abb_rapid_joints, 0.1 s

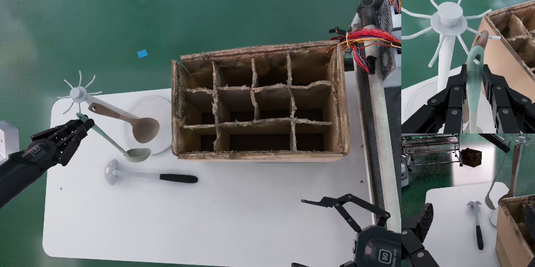R joints 62 -35 -17 74 -43 -86 10, 352 -44 465, 15 98 -13, 99 -15 -2, 95. L joints -143 18 155 -41 -9 65 -4, 546 414 390, 71 -46 -54, -43 -88 19, 18. Camera 431 -19 983, 15 25 -96, 5 -97 -25
T_ROB_R: MoveAbsJ [62.4,-35.1,-16.7,74.1,-42.8,-85.8,10.3], vmax, fine, tool0;
T_ROB_R: g_MoveTo 95.4;
T_ROB_L: MoveAbsJ [-142.5,17.5,154.5,-41.1,-9.2,64.8,-4.0], vmax, fine, tool0;
T_ROB_L: g_MoveTo 17.6;

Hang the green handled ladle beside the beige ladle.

T_ROB_L: MoveAbsJ [-147.2,14.9,155.9,-49.5,-6.9,56.6,-3.8], vmax, fine, tool0;
T_ROB_L: g_MoveTo 0.0;
